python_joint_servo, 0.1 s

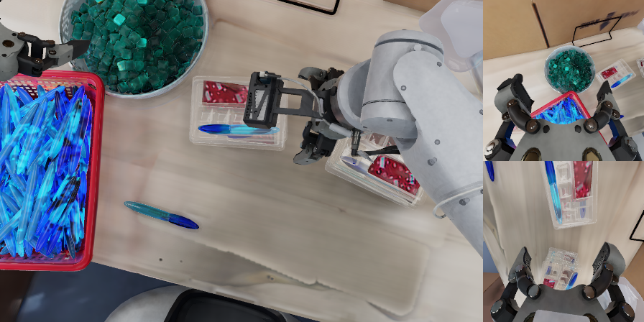R joints -26 -69 20 -74 -36 -45 68, 439 -18 110, -3 34 -94, 100 8 0, 120. L joints 83 -85 -117 -116 60 -35 -70, 455 340 232, 77 -24 -59, -28 -96 3, 121. Camera 232 22 926, 15 4 -99, 26 -97 0
right.servo_j([-0.453, -1.202, 0.349, -1.291, -0.626, -0.788, 1.179])
right.gripper.move(0.120)
left.servo_j([1.452, -1.487, -2.040, -2.026, 1.053, -0.610, -1.226])
left.gripper.move(0.121)

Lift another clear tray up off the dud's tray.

right.servo_j([-0.397, -1.418, 0.285, -1.060, -0.683, -0.859, 1.099])
right.gripper.move(0.121)
